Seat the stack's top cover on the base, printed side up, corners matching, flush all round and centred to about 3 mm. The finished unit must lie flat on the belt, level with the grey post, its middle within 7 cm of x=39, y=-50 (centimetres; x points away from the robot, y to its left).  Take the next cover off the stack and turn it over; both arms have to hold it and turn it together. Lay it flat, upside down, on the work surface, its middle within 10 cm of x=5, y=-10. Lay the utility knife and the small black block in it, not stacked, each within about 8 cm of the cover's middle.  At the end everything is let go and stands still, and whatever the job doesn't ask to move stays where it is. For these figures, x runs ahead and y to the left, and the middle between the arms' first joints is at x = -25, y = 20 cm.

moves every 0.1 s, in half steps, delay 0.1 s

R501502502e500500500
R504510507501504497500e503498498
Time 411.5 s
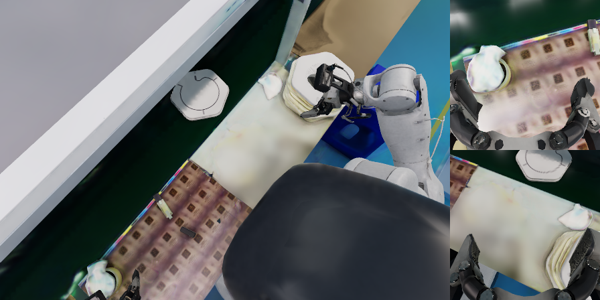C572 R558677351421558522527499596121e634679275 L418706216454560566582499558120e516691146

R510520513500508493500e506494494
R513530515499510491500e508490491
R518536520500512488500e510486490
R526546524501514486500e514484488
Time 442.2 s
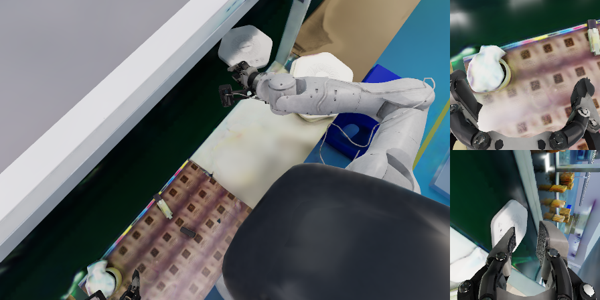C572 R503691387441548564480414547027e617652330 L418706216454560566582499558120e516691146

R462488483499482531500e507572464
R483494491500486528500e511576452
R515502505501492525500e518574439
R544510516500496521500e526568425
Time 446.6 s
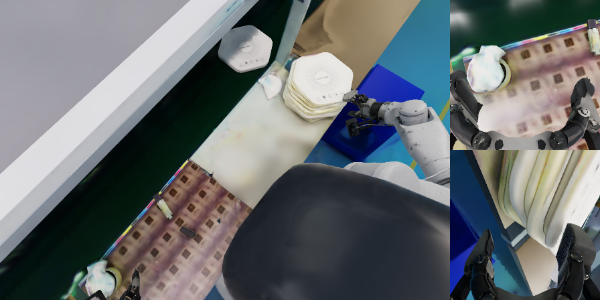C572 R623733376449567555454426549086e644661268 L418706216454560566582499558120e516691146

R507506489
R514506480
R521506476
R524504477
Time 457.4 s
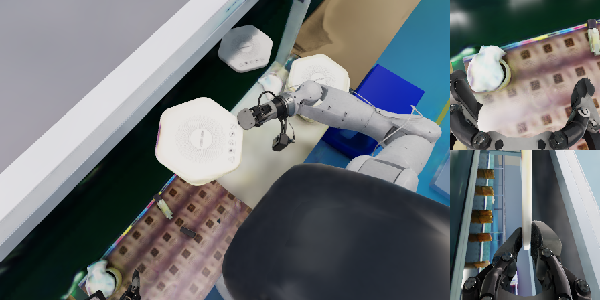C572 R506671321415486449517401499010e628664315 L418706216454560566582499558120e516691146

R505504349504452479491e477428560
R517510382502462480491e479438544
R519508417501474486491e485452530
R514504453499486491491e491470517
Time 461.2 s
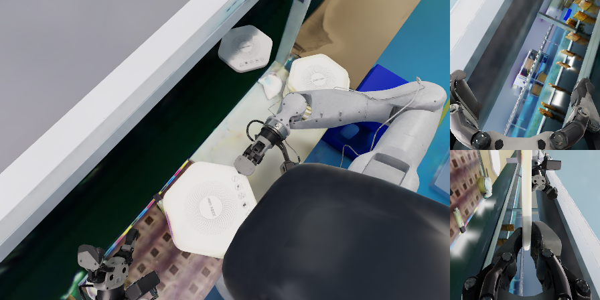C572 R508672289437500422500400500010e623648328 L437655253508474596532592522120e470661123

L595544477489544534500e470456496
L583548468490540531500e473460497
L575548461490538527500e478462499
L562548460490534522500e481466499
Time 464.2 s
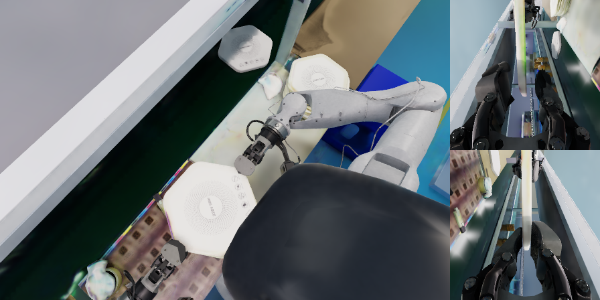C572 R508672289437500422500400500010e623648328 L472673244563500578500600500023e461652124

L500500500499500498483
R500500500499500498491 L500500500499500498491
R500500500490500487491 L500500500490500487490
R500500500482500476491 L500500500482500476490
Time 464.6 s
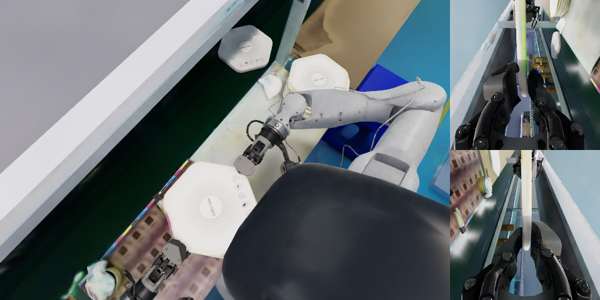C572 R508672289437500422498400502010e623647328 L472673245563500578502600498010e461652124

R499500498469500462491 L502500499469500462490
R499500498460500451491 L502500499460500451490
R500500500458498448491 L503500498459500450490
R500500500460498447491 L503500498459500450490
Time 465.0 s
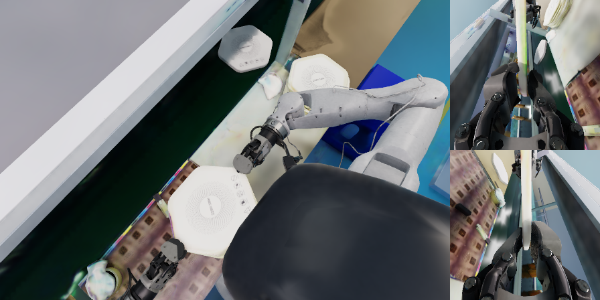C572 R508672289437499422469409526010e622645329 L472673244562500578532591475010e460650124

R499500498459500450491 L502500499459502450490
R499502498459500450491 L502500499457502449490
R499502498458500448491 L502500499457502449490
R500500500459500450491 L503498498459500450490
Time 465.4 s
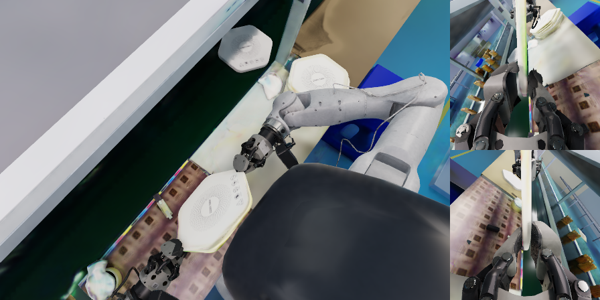C572 R508672289437500422439439550010e622644329 L472673244562500578562561450010e459647124

R500500500459500450491 L503500498459498450490
R502502499458502448491 L503500498458498448490
R500502500458504448491 L503502498458498448490
R501506497458504448490 L503502498458498448490
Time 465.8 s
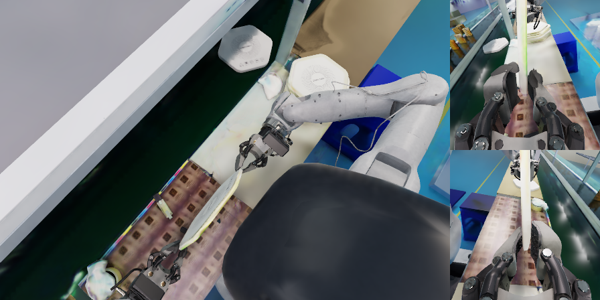C572 R507672290435499424425484564010e621642330 L473673244561500579578515440010e457644124

R502506496458502448490 L502500499458498451490
R504504495460500447490 L503500498458498451490e486460504
R504502495461500449491 L503500498458500451490
R502502496460498447491 L503500498458502448490
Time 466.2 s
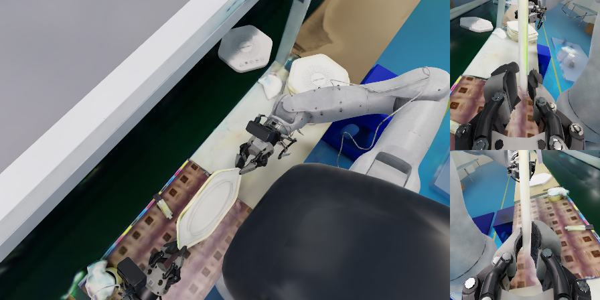C572 R507673290433501425430533563010e620639331 L472673244559501581576466445010e455638125

R502504496458498448491 L503500498459502450490
R502502496458498448491 L503498498459502450490
R502500496457498449491 L502496499459502450490
R502500496458498451491 L502496499461502449490
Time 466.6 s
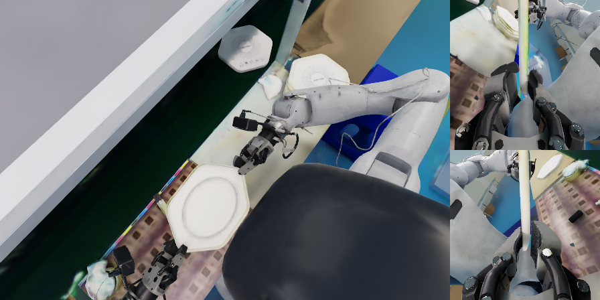C572 R507673289435504424452575545010e621640331 L472673244560503580554425462010e454636126

R502498496456496452491 L500498500463502448490
R503498498454496453491 L501498502463502448490
R503498498454498453491 L499498503462502446490
R501498497454500453490 L498498501464502445490
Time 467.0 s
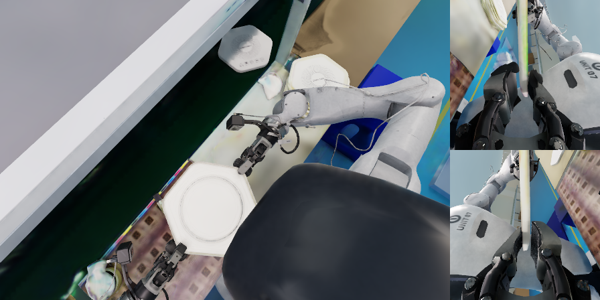C572 R508673289437502422484597516010e621646330 L473672244562502578519403488010e453637126

R501498497473500474490 L500498500480500470490
R502498499494500494490 L500498500496500493490
hold
hold
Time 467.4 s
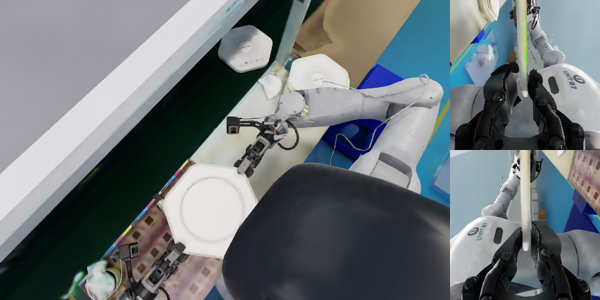C572 R508673289437500422500600500010e621647329 L472672244563500578500400500010e453639127

hold
hold
L500500500500500500540
L500500500500500500540
L492500491500500500540
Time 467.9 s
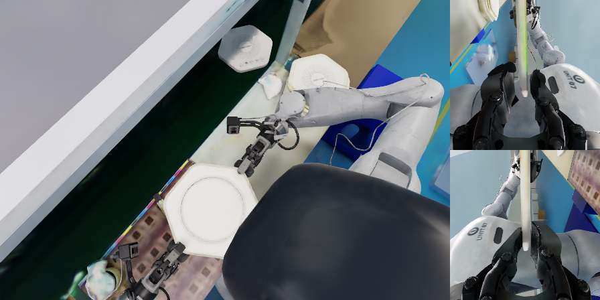C572 R508673289437500422500600501010e621646330 L472672244563500578500400500027e453638127

L486500483500500500529
L489504488498500501515
L490504490500500500506
L489502488
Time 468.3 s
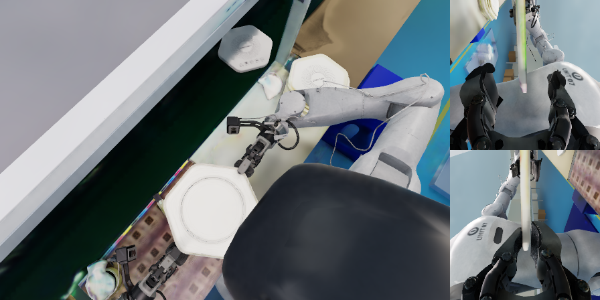C572 R508673289437501422500600501010e621646330 L471672242563500577500400500064e453637126

L487502489
L490502490
L491502489
L491502489
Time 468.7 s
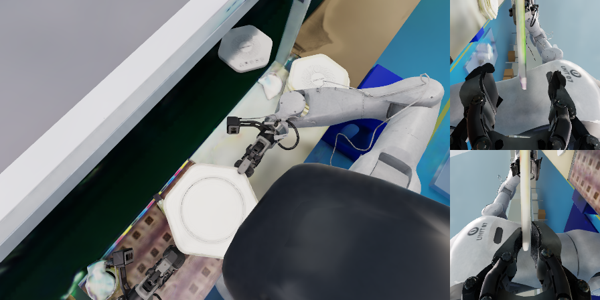C572 R508673289437501422500600501010e621646330 L469672240563499577500400499064e454636126

L490504490
L492504493
L495502496
hold
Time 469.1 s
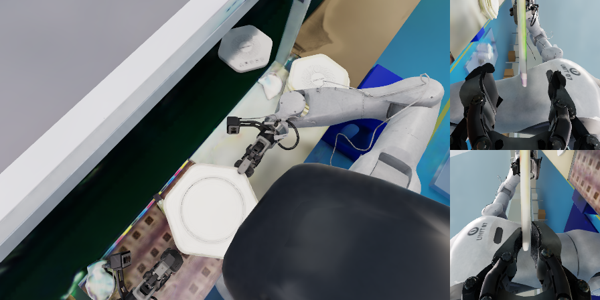C572 R508673289437501422500600501010e621646330 L468672239563499577500400499064e454635126

hold
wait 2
R498504504e500514496
R494514513499506505491e503532489
R490530531499514510491e509554476
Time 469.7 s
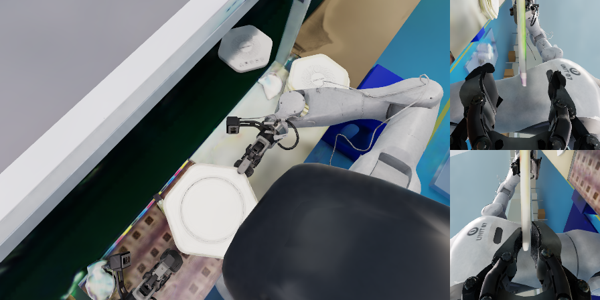C572 R508674289437500423499600501010e621648328 L468672238563500578500400500064e454634125

R491552552498522508491e518570459
R499572570497532506491e527580438
R518596584498542504491e538578418
R546620596500548496491e548568396
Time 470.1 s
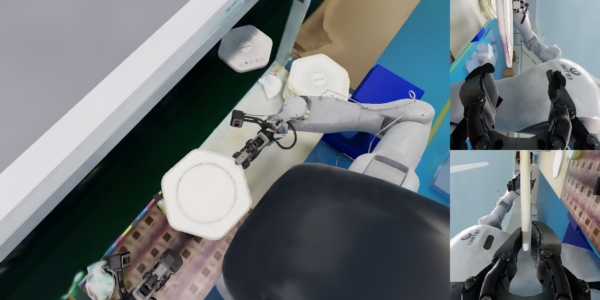C572 R507685300424496435493600502010e625661319 L468672238563500578500400500064e454634125

R579642597501554486491e552550382
R612650590500554477491e555528376
R637648573499550470491e550508379
R646630552501544469491e540494394
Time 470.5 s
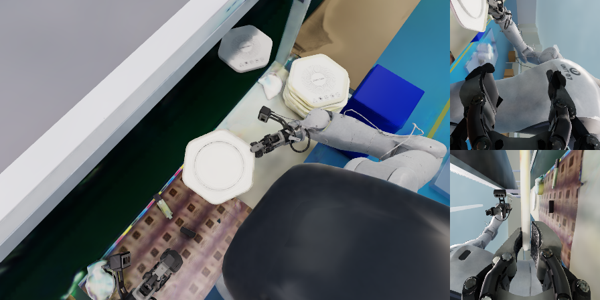C572 R524712319406506465504600505010e635670298 L468672238563500578500400500064e454634125

R629600532501534474491e530486416
R587560514499520482491e517488449
R538524506499508491491e506496478
R509506499
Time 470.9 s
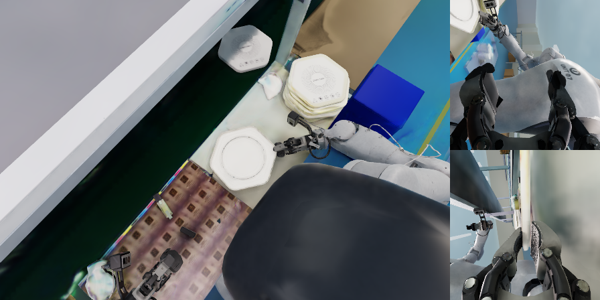C572 R545729325403521484520598504010e640669283 L468672238563500578500400500064e454634125

hold
hold
hold
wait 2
R500512500501500486521
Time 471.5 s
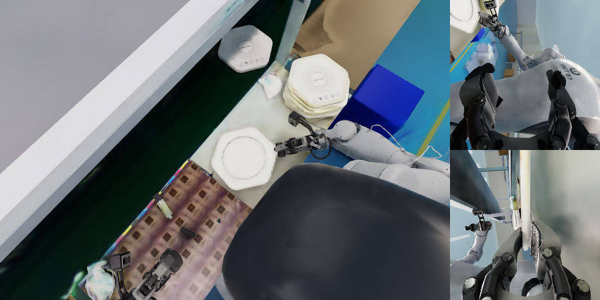C572 R545729325404521485521598504010e641668282 L468672238563500578500400500064e454634125

R500524500504500470521
R500526500507498464517
R499524498507498464500
R503522498508498465500
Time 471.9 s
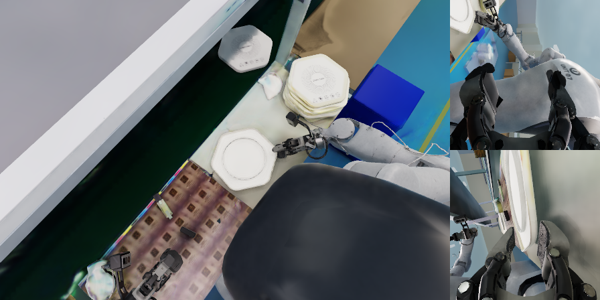C572 R545735325410542486541591506030e642664284 L468672238563500578500400500064e454634125

R509522499507498468500
R517508502504500484500
R524492505
R529490506
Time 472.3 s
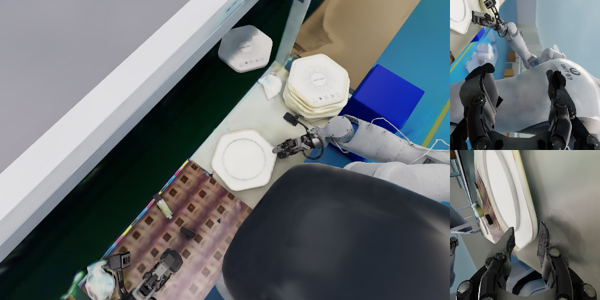C572 R548737325419557487556582509030e644660285 L468672238563500578500400500064e454634125

R529490506498500501500
R529492506
R530492508499500503500
R525492507
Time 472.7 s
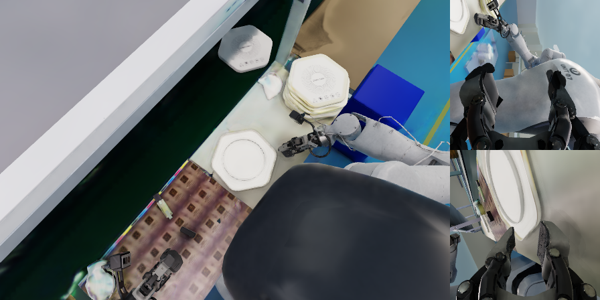C572 R553735326418555486555583509030e646657283 L468672238563500578500400500064e454634125

R545464513498502508500
R562430520497502515500
R576420528497502515500
R575418526498502517500
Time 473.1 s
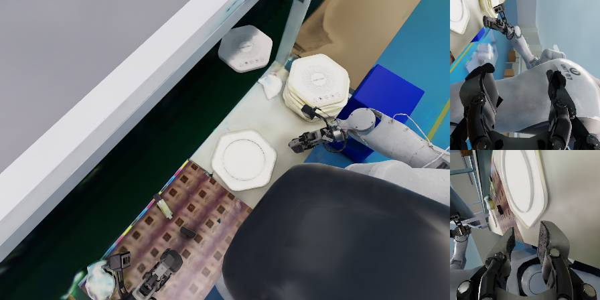C572 R562724328413547485547588508030e647654279 L468672238563500578500400500064e454634125

R548454519501502509500
R519490510
hold
hold
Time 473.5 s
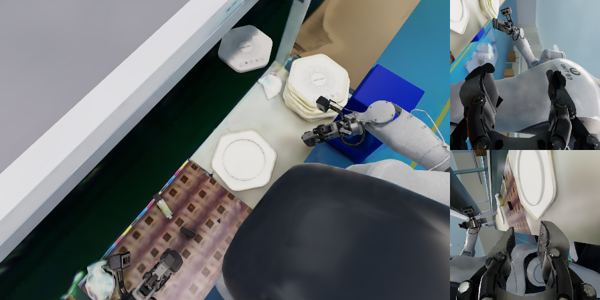C572 R569716331411542486542591507030e648651276 L468672238563500578500400500064e454634126

hold
L500502504497498499500e500502500
L498508513496496498500e498510504
L501514525496496493500e493524508
L502522540494496490500e488538516
L505530553489494488500e486546524
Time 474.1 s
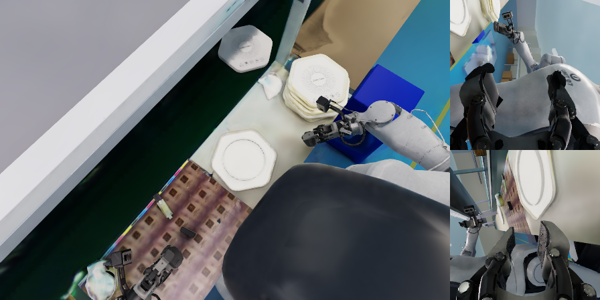C572 R569716331411543486542591507030e648651276 L467674242561500579497400503064e453637127

L513538566484496488500e481550534
L525546576482500489500e474554547
L539554584480502493500e466552561
L553564587475506501500e461544573
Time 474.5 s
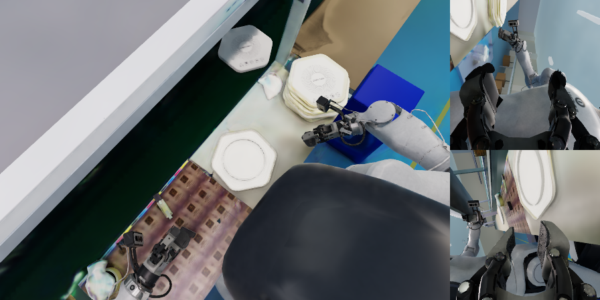C572 R569716331411543486542591507030e648651276 L470684255559506581489402515064e449647135

L565572585470512508500e455534591
L571580579468518516500e452520601
L569592564465520527500e451502611
L558602548463520540500e454482617
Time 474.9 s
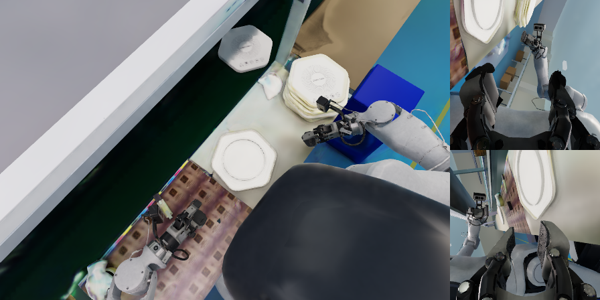C572 R569716331411543486542591507030e648651276 L483700272563528572498407538064e440653152

L536610530463522552500e461464620
L504610514463522560500e467450618
L465606499467520570500e475434613
L426592492471518577500e487424605
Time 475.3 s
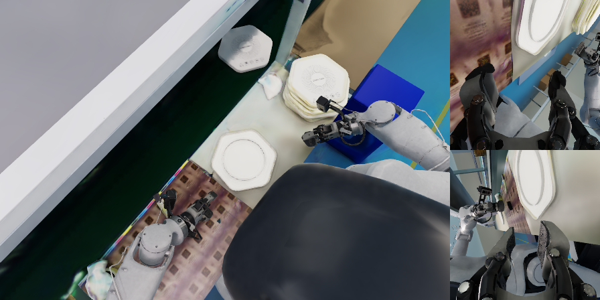C572 R569716331411543486542591507030e648651276 L487723277553568551536428559064e433646175

L394572488476516579500e495418595
L368546488481514578500e504418583
L358522490485512573500e509422568
L364500496489510564500e514430556
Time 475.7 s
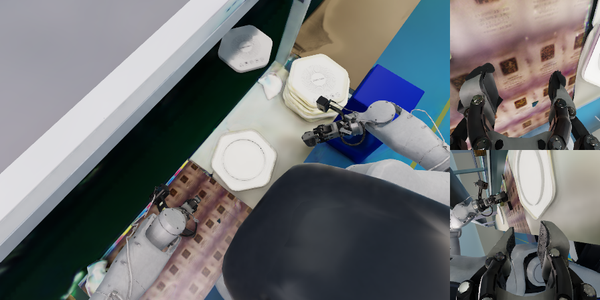C572 R569716331411543486542590507030e648651276 L465737274512593534572468562064e432631193

L381486497492508553500e516440544
L407480498494506542500e514454531
L442486499496504525500e508474518
L477494500499502510500e504490507
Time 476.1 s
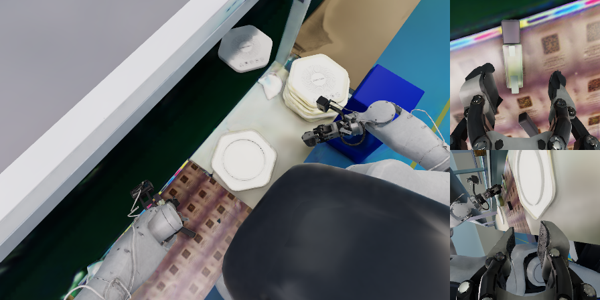C572 R569716331411543486542590507030e648651276 L444735274482594529580497560064e435621201

L493498500
hold
hold
hold
L499504498498500501485
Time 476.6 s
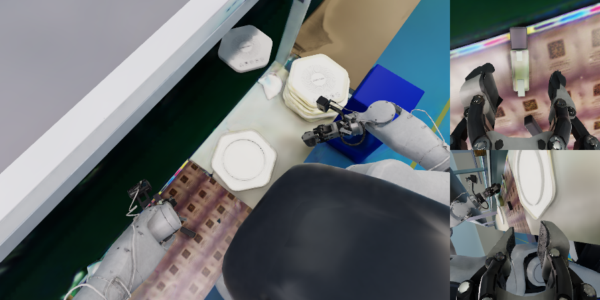C572 R569716331411543486542590507030e648651276 L442734274479593529581499559064e435620202

L498510501498500501485
L498512501500500500490
L497514499
L497514499
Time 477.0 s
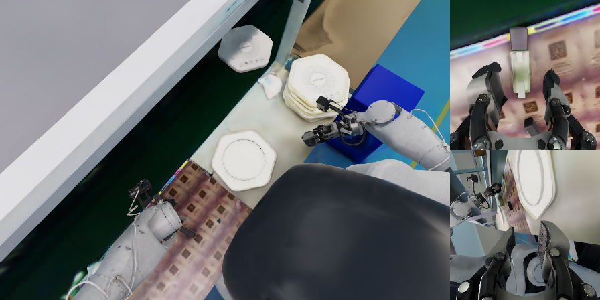C572 R569716331411543486542590507030e648651276 L442736274479593529581500559050e435621203

L498512501e505500513
L499512503e506500515
L495510503
L494510501
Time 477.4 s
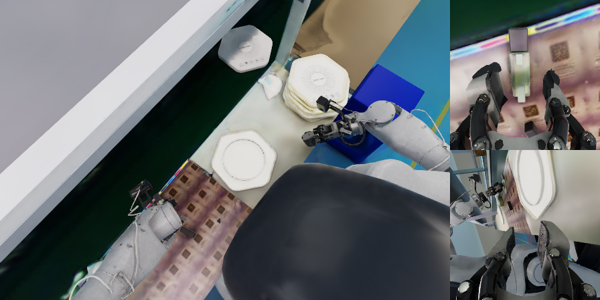C572 R569716331411543486542590507030e648651276 L441738274479593529581500559050e436621204

L498514501
L498514501
L498512501
L498512501
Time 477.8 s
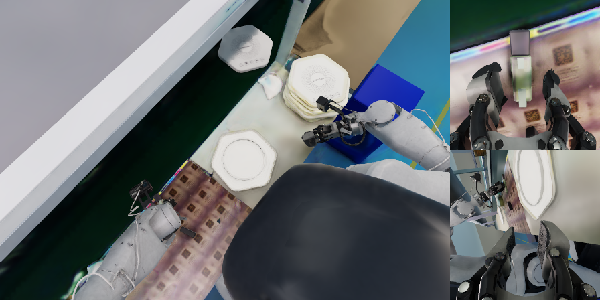C572 R569716331411543486542590507030e648651276 L441740274479593529580500559050e436623205

L499514503
L498514501
L498512501
L498506501
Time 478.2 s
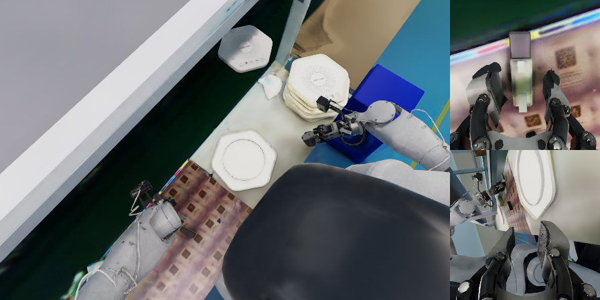C572 R569716331411543486542590507030e648651276 L440743275479593529580500559050e436624206

hold
hold
hold
L500502500500498500460
L500502500500498500460
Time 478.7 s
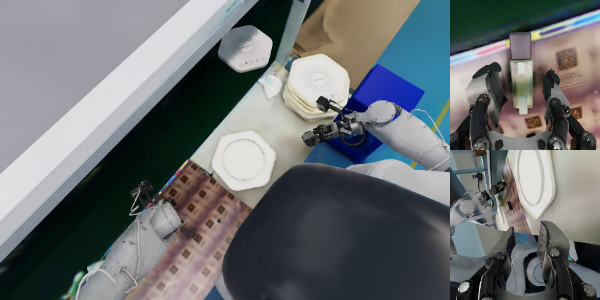C572 R569716331411543486542590507030e648651276 L440743275479593529580500560044e436625206

L501500502500500500462
L501498502500500500474
L500498500500500500474
L500498500500500500474
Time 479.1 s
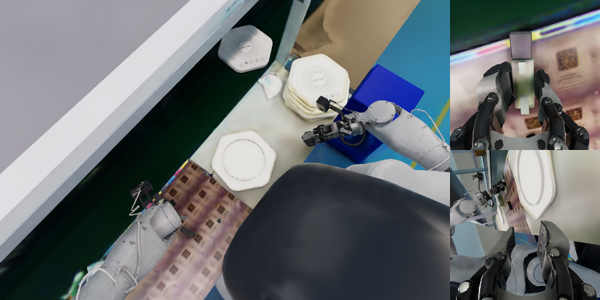C572 R569716331411543486542590507030e648651276 L440743275479593529580500560027e436625206

L500484500
L500470500
L522448515
L547434529
L562428540
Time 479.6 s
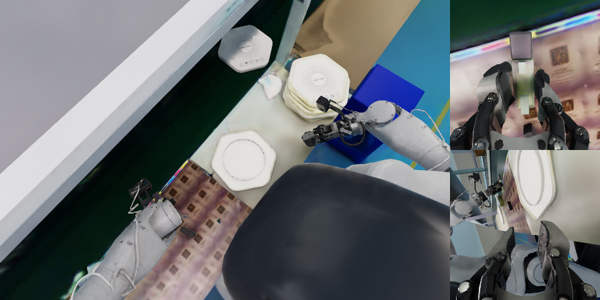C572 R569716331411543486542590507030e648651276 L443736276478594528580500560027e437620206

L562428540e525450532
L537456525e519462526
L510480513
hold
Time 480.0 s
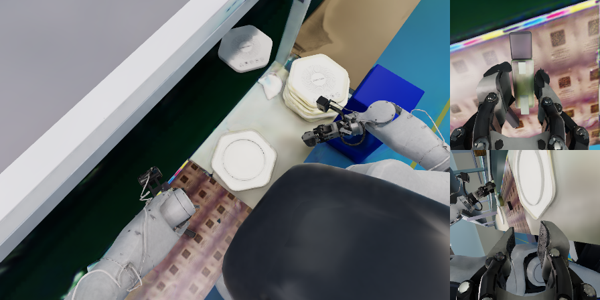C572 R569716331411543486542590507030e648651276 L452725282479593529580500560027e440613210

hold
hold
L505502504500502500490e502502503
L516504521502508499490e503510510
L535508544505518497490e507520519
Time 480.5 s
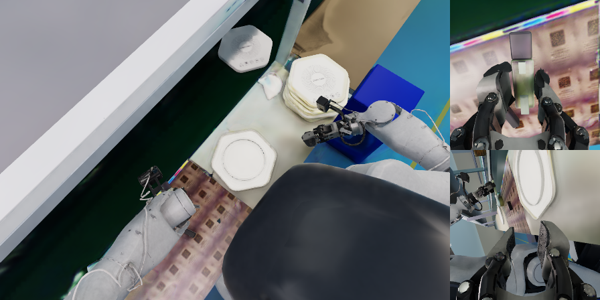C572 R569716331411543486542590507030e648651276 L453725283479593529581500559027e440614211

L555510567509526492490e510530529
L573512578510532490490e515538538
L587514586508538491490e521546544
L601516587508542491490e527554547
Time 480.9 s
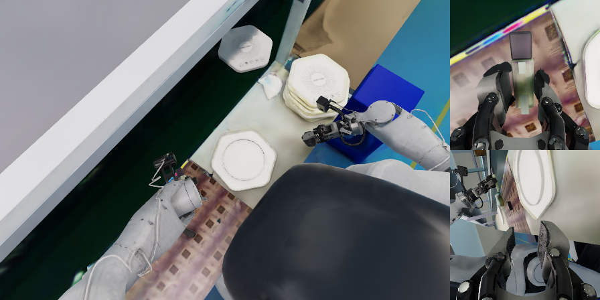C572 R569716331411543486542590507030e648651276 L464727297490592538591493540027e443620217

L611516584507546492490e531560546
L610516575506546494490e536562546
L611514568505546497490e541564543
L604516556503546501490e546564540
